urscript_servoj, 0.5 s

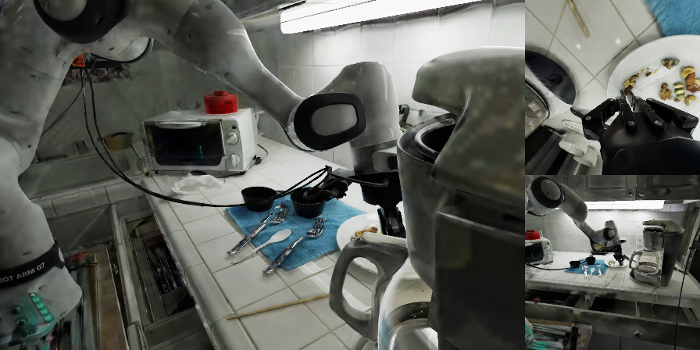R joints -13 37 -23 -96 -3 140 16, 582 -426 17, 0 -29 -96, 70 69 -21, 14. Camera 162 -696 374, 47 81 -36, 85 -52 -7
servoj([-0.2316, 0.6406, -0.3980, -1.6765, -0.0483, 2.4387, 0.2849])
rq_move(216)

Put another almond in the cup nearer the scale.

servoj([-0.2307, 0.6492, -0.3994, -1.6744, -0.0412, 2.4511, 0.2854])
rq_move(255)
